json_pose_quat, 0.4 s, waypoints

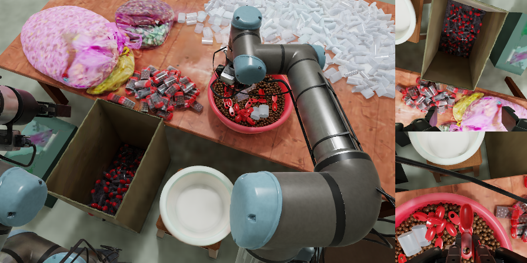R 619 -124 210, -1 0 -100, 42 91 -1, 17. L 377 357 407, 45 -1 -89, 0 100 -1, 87. Camera 51 -22 1014, 44 1 -90, 6 -100 2
{"right": {"position": [0.619, -0.124, 0.210], "rotation": [0.004, -0.216, -0.976, 0.002], "gripper": 0.017}, "left": {"position": [0.377, 0.357, 0.407], "rotation": [0.230, 0.000, 0.973, -0.003], "gripper": 0.087}}

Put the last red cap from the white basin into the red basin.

{"right": {"position": [0.635, -0.130, 0.222], "rotation": [0.003, -0.206, -0.979, 0.003], "gripper": 0.000}, "left": {"gripper": 0.088}}
